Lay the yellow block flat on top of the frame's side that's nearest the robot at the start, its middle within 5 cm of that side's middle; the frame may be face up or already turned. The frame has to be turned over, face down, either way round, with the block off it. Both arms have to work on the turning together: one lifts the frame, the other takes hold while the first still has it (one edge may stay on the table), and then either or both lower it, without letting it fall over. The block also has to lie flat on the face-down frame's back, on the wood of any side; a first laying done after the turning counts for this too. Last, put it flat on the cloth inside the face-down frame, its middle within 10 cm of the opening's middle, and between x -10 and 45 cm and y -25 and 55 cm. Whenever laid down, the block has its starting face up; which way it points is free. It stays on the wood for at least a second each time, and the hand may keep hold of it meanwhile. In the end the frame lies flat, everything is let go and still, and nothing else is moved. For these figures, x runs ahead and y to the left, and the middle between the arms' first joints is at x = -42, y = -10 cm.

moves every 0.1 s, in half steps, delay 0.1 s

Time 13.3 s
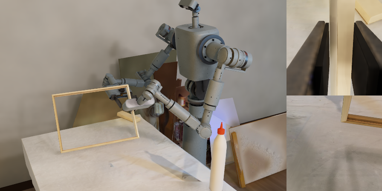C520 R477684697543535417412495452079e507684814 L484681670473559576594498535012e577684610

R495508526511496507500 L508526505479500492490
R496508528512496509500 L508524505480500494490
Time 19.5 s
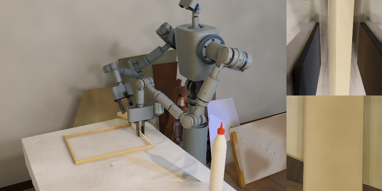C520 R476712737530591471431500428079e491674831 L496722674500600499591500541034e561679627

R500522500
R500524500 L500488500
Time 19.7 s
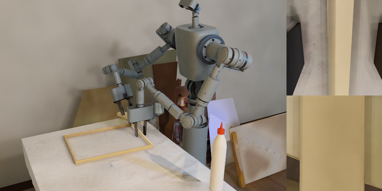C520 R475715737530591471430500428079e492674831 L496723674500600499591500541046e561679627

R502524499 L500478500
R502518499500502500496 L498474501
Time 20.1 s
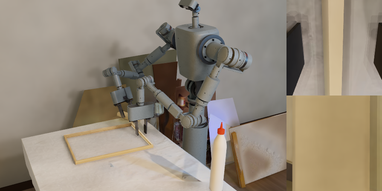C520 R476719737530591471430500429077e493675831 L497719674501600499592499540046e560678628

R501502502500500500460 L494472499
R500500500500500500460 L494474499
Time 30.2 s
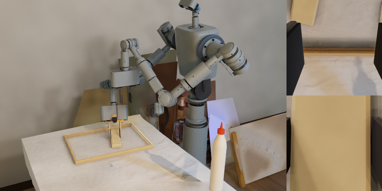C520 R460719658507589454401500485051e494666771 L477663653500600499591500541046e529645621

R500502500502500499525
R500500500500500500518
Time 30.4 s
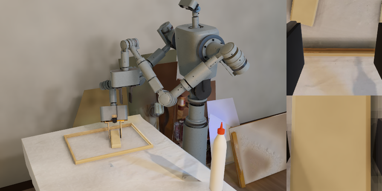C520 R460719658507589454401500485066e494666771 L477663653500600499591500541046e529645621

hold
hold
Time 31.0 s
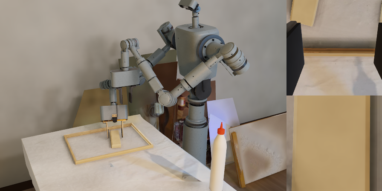C520 R460718659507589454401499484075e494666771 L477663653500600499591500541046e529645621

R497476511e504502500
R499476510
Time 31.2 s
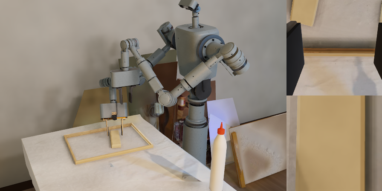C520 R460715660507589454401499485075e494666771 L477663653500600499591500541046e529645621

R497474511
R496476512
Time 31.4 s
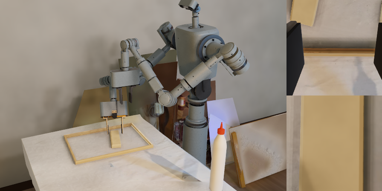C520 R460713661507589454401499484075e494666771 L477663653500600499591500541046e529645621

R496476512
R497476511
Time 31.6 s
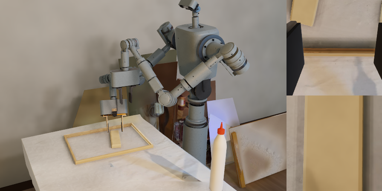C520 R460710663507589454401500484075e494666772 L477663653500600499591500541046e529645621

R497476511
R497486507
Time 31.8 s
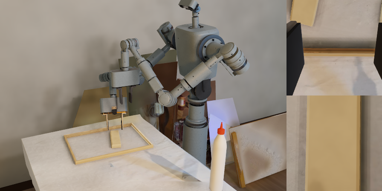C520 R460707664507589454401500484075e493666773 L477663653500600499591500541046e529645621

R498496501
R501500502
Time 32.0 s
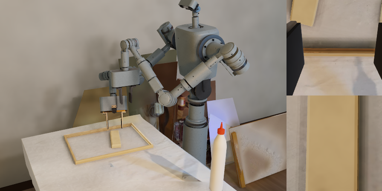C520 R460707664507589454401499484075e492666773 L477663653500600499591500541046e529645621

hold
hold
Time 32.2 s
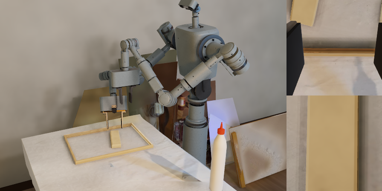C520 R460706665507589454401499484075e492666773 L477663653500600499591500541046e529645621

hold
hold
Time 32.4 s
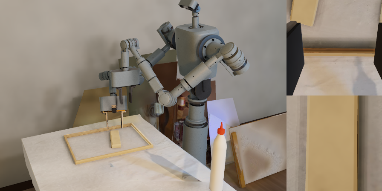C520 R460706665507589454401499484075e492666773 L477663653500600499591500541046e529645621

hold
hold
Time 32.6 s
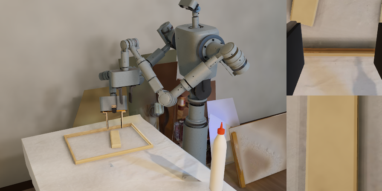C520 R460706665507589454401499485075e492666773 L477663653500600499591500541046e529645621

hold
hold
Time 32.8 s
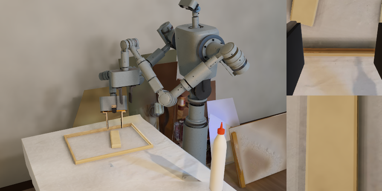C520 R460706665506589454401499485075e492666773 L477663653500600499591500541046e529645621

hold
hold
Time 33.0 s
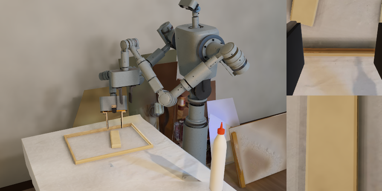C520 R460706665506589454401499485075e492666773 L477663653500600499591500541046e529645621

hold
hold
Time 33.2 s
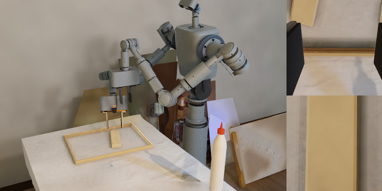C520 R460706665506589454401499485075e492666773 L477663653500600499591500541046e529645621

hold
hold
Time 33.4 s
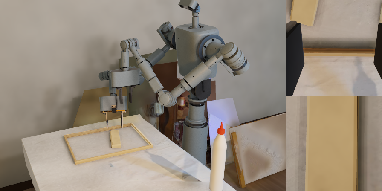C520 R460706665506589454401499485075e492666773 L477663653500600499591500541046e529645621

done
